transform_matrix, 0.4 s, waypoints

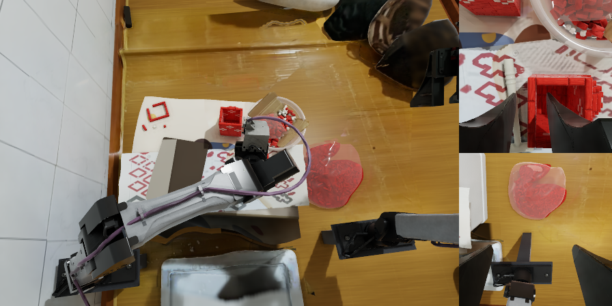R 270 -446 304, 45 0 -89, -1 -100 -1, 87. L 244 -53 86, 70 -10 -71, -16 -99 -1, 33. Camera 46 25 741, 33 -4 -94, -12 -99 0
right matrix: 0.894 -0.006 0.448 0.270 -0.008 -1.000 0.002 -0.446 0.448 -0.006 -0.894 0.304; gripper: 0.087
left matrix: 0.700 -0.160 0.696 0.244 -0.123 -0.987 -0.103 -0.053 0.704 -0.013 -0.710 0.086; gripper: 0.033

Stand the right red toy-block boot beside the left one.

right matrix: 0.894 -0.007 0.448 0.270 -0.009 -1.000 0.003 -0.446 0.448 -0.006 -0.894 0.304
left matrix: 0.704 -0.164 0.691 0.244 -0.121 -0.986 -0.111 -0.056 0.700 -0.006 -0.714 0.094; gripper: 0.034
